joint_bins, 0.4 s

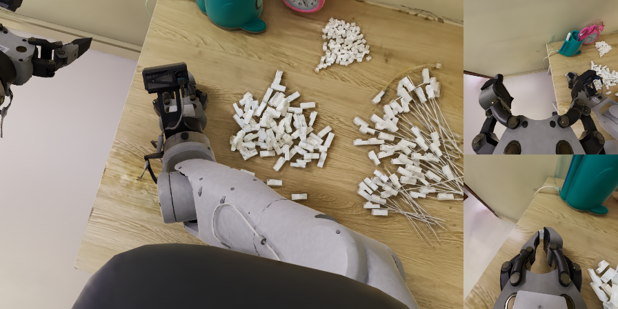R joints -25 -114 -56 -40 53 31 -37, 473 183 32, 83 38 -42, 41 -91 -2, 7. L joints 93 -69 -108 -129 58 -8 -66, 435 336 273, 80 -10 -59, -14 -99 -2, 121. Camera 188 11 1041, 17 4 -98, 25 -97 0

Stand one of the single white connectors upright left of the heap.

117 128 135 143 108 126 137 0 128 128 128 128 128 128 128 255
